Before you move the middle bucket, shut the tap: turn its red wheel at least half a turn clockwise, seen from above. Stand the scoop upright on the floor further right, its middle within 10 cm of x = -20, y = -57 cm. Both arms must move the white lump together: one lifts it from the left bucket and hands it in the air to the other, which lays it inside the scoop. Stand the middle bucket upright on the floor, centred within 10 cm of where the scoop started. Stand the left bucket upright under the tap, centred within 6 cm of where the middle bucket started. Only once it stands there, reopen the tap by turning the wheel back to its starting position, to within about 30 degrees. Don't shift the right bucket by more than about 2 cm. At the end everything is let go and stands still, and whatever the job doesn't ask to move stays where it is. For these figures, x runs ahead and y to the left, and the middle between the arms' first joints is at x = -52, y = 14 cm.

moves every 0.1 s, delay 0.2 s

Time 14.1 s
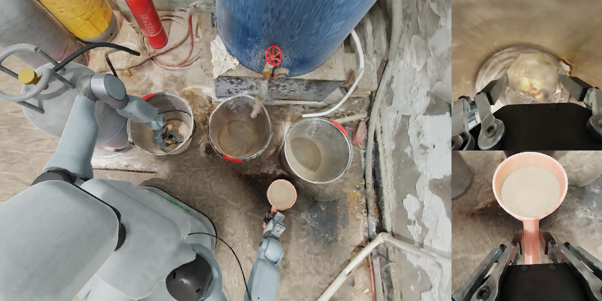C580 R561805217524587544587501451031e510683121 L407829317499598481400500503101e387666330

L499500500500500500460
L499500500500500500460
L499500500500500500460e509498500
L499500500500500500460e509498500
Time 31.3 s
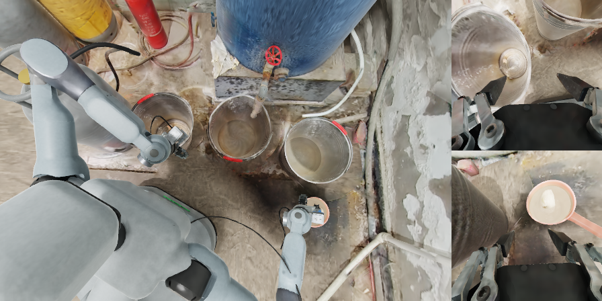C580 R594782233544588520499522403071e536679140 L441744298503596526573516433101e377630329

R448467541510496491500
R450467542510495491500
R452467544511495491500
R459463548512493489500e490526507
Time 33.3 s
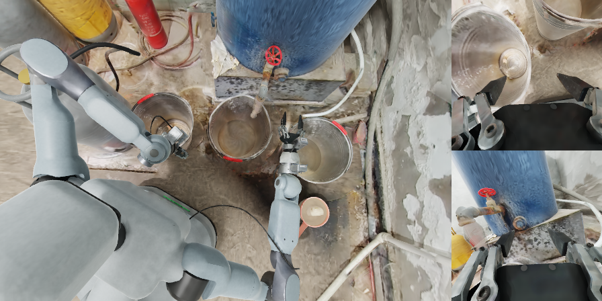C580 R565706330500491600597525502071e542698170 L441744298503596526573516433101e377630329

R489452540499474487500
R482450537497474487500
R477449536495474488500
R473451532494475490500
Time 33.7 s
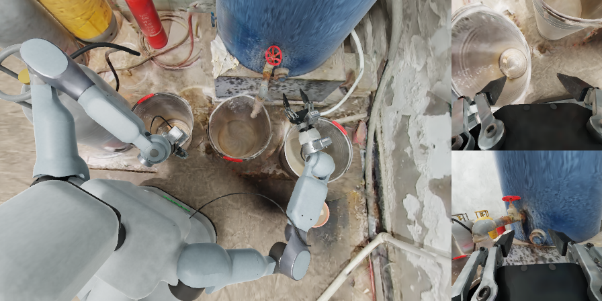C580 R557688345460497591591507540071e549692195 L441744298503596526573516433101e377630329

R473453529493477491500
R481467521494484493500
R488476516496490495500
R497492508497496498500
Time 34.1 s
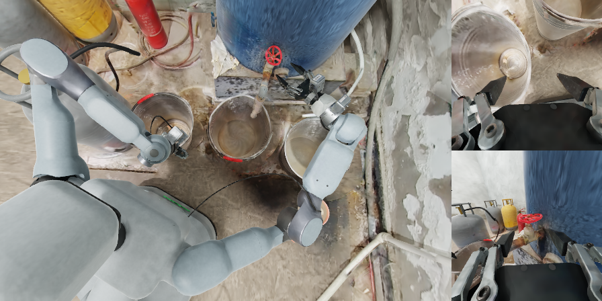C580 R545670356432511573573500568071e552678221 L441744298503596526573516433101e377630329

R500498504
R501503501
R500503500
R500502500
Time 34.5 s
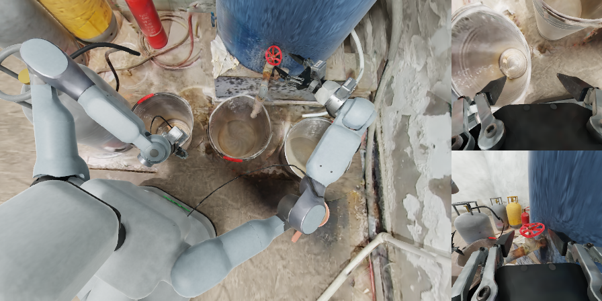C580 R544667357430513570571500571071e551672229 L441744298503596526573516433101e377630329

hold
hold
hold
hold
R494503507500499500510
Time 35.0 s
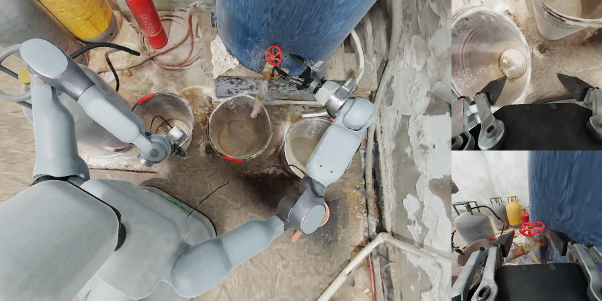C580 R544668357430514570571501571071e551672230 L441744298503596526573516433101e377630329

R488507514500499500510
R482509520500499499507
R481509521
R483506518500499500500
R485505516
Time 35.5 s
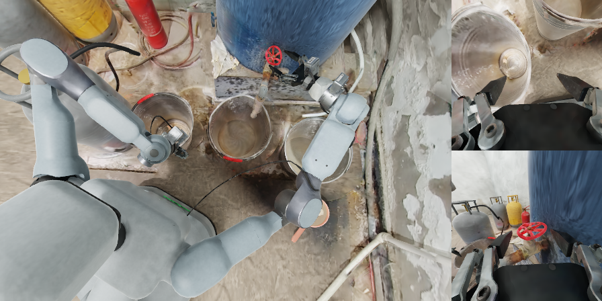C580 R538671364429514569570501571081e549672234 L441744298503596526573516433101e377630329

R493502509
R498500503
hold
hold
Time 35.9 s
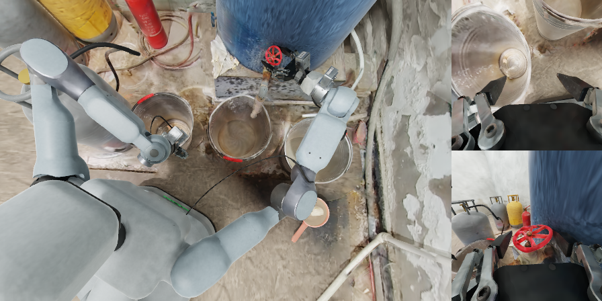C580 R534673368428514568569501572081e546672238 L441744298503596526573516433101e377630329

R502498501501500499494
R503498501501500499494
R503498501501500500488
R500499501500500500488
R499500501500500500488
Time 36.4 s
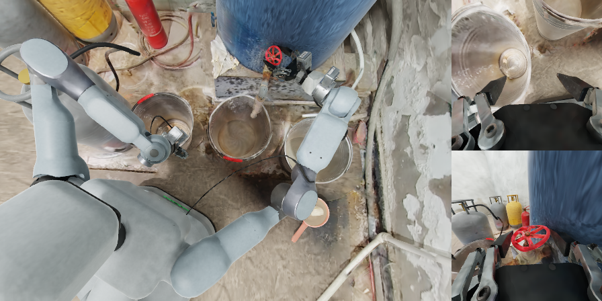C580 R535672368429514569569500572074e546672238 L441744298503596526573516433101e377630329

R499499501500500500488
R500499500500503500494
R500499499500505500494
R500500499500508500494e511510473
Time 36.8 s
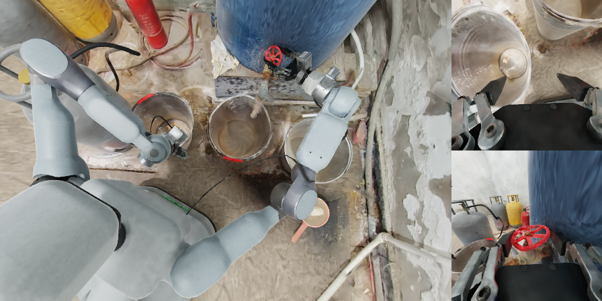C580 R535672368430514570570500571069e547673236 L441744298503596526573516433101e377630329

R500499499500510500504e511512469
R500500499500512500500
R500499499501513500500
R501499499501514500500
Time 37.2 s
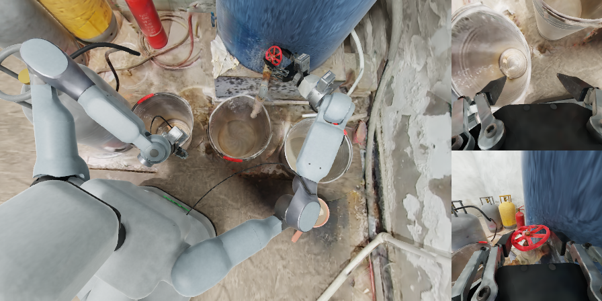C580 R536672368440514579580501560069e550677226 L441744298503596526573516433101e377630329

R501499499500514499500
R501499499500514499500
R501499499501514500500
R501499499501514500500
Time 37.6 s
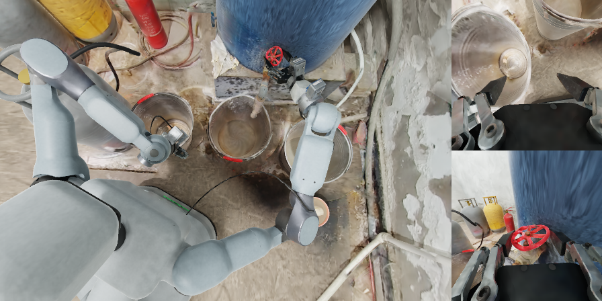C580 R537672369458515589591501543069e552684216 L441744298503596526573516433101e377630329

R501499499500514500500
R501499499500514500500
R502499499501514500500
R502499499501515500500
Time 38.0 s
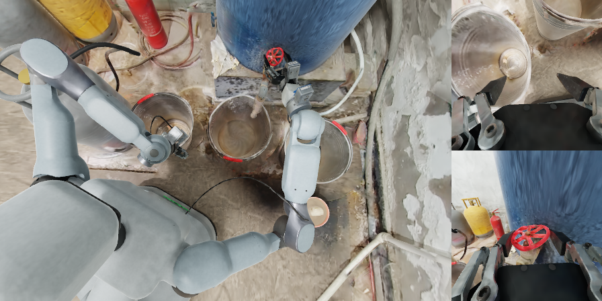C580 R539672369477514596597501523069e550689210 L441744298503596526573516433101e377630329

R502499498500515500500e498505496
R502499498500514500500e499502499
R501499498500514499500
R501499499500514499500
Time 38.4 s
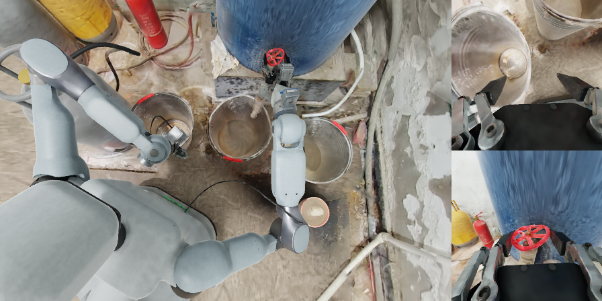C580 R540672368498514599600501502069e548694210 L441744298503596526573516433101e377630329

R502499498500514500500
R502499498500514500500e496503510
R502499498501514500500e497499512
R501498498500514499500
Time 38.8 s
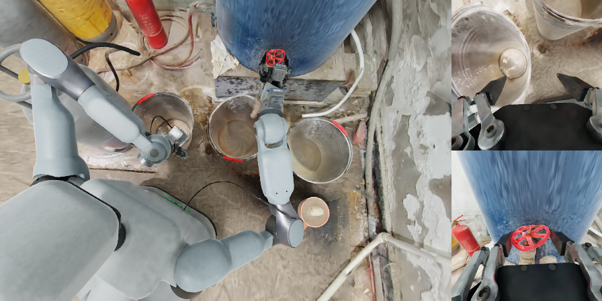C580 R541673368519514597598501481068e545697213 L441744298503596526573516433101e377630329

R501499498500514499500
R501499498500514500500
R501499498500514500500e492499522
R502499498500514500500e494495523
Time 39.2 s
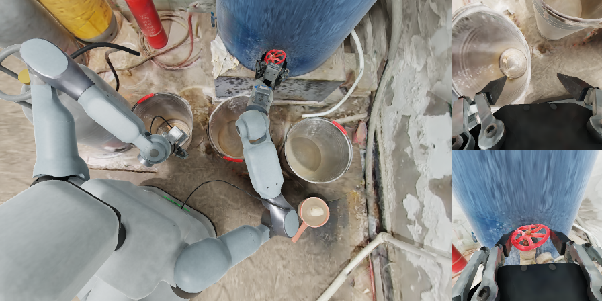C580 R542672367538514591592500461068e542698221 L441744298503596526573516433101e377630329

R502498499500514499500
R502499498501515500500
R502499498501515500500
R502499498500514500500e486496527
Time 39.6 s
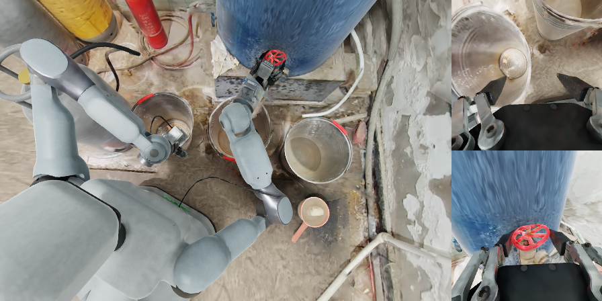C580 R543672366557514581582500443068e536699230 L441744298503596526573516433101e377630329

R502499498500514500500e487493526
R503499499500512500500
R504499499500511500500
R504499500500506500500
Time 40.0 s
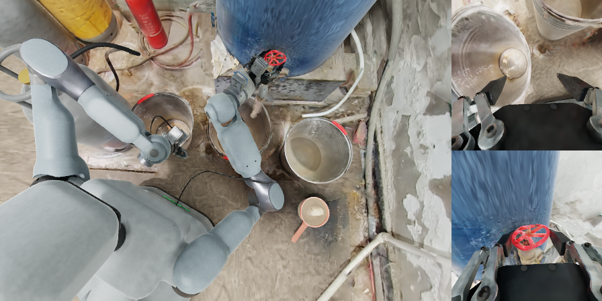C580 R543673365571514569570500428068e530699240 L441744298503596526573516433101e377630329

R503499501
R502499501
R502499500
R502499500
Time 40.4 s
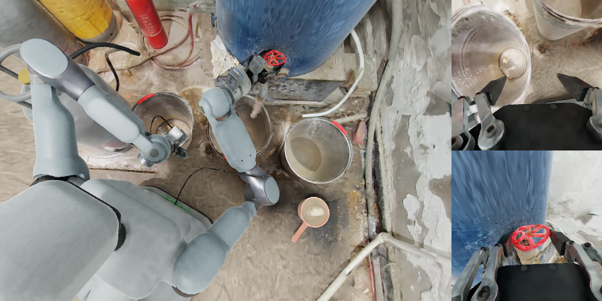C580 R544673365574514565566500425068e527699243 L441744298503596526573516433101e377630329

R502499501
R502499501
R502499500
R502499500
R502499500
R502499500
R502499500
R502499500
R502499500501500500522
R502499500501500500522
R501500500500500500517
R500500500500500500505
hold
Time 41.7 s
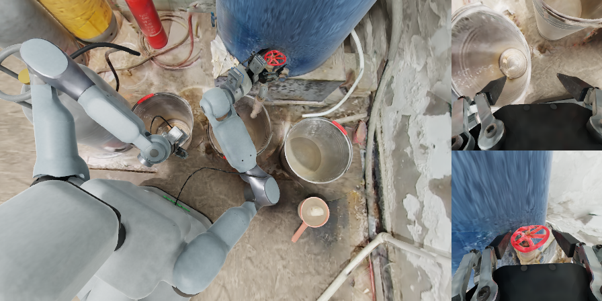C580 R544672365574514565566500425088e528699243 L441744298503596526573516433101e377630329

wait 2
R495495497500492500500
R489489494500485500500
R488485488500477500500
R485484488501471500500
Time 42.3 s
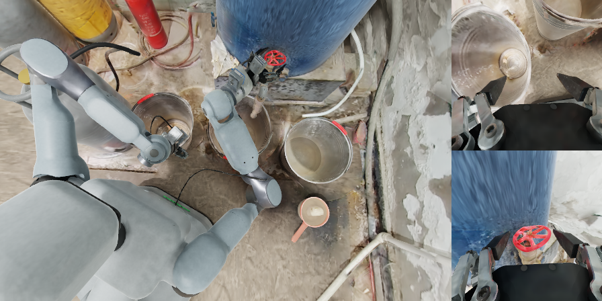C580 R543671364568514572573500432089e533697236 L441744298503596526573516433101e377630329

R495488488501473499500e546474439
R497494494500476499500e538469446
R500498497500479499500
R500500499500480500500
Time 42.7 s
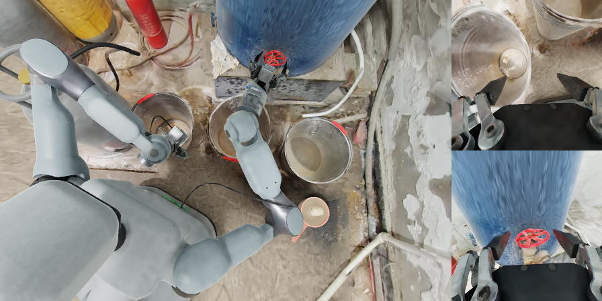C580 R539666362535514593594500465089e547691216 L441744298503596526573516433101e377630329

R503502499500480500500
R506500499500481500500
R507500499500482500500
R507500500500482500500
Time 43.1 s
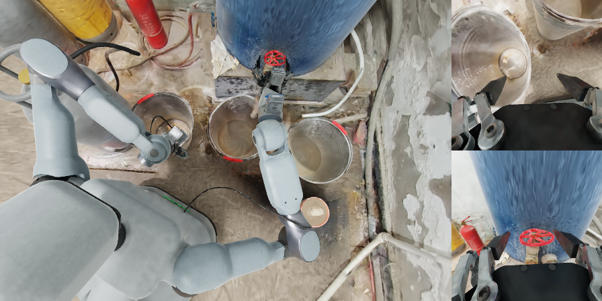C580 R537667361504514599600501496089e555682203 L441744298503596526573516433101e377630329

R508502501499482500500e506483496
R508503501499482500500
R509502501500482499500
R509503501500482500500
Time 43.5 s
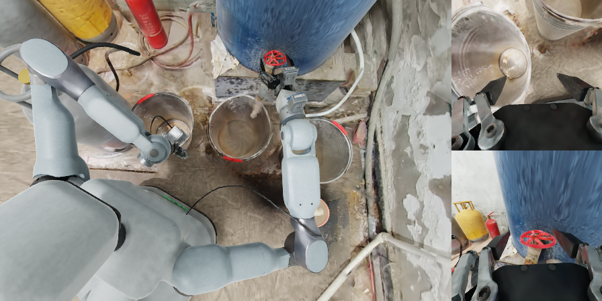C580 R537665361475513596597501525089e557676201 L441744298503596526573516433101e377630329

R507504503499482500500
R507505504499482500500
R504507507500482500500
R503510510499482500500
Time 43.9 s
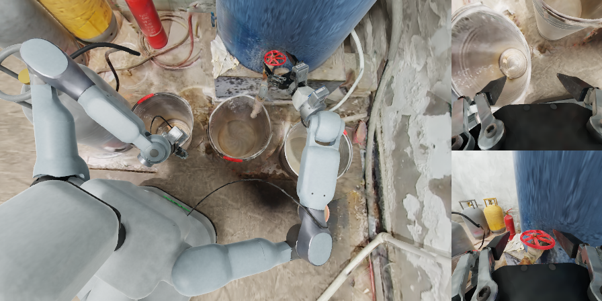C580 R537666360449514585586500552089e557672211 L441744298503596526573516433101e377630329

R500513511499483500500
R500512512499486501500
R501513510499489501500
R500511508499491500500
